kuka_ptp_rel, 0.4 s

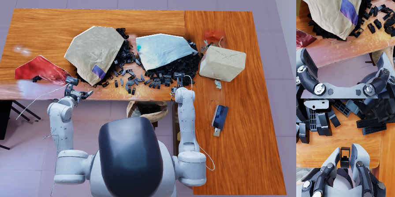R joints -79 -76 86 -98 -76 10 78, 501 -257 58, 53 4 -85, -5 -100 -7, 20. L joints 100 -73 -108 -117 55 -22 -62, 450 336 185, 76 -24 -60, -27 -96 4, 126. Camera 25 -49 1323, 30 -1 -95, 1 -100 1

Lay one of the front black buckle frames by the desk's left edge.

R: PTP_REL {A1 2.60, A2 6.56, A3 2.02, A4 4.45, A5 7.34, A6 -4.54, A7 0.28}
R: GRIP(0.0)
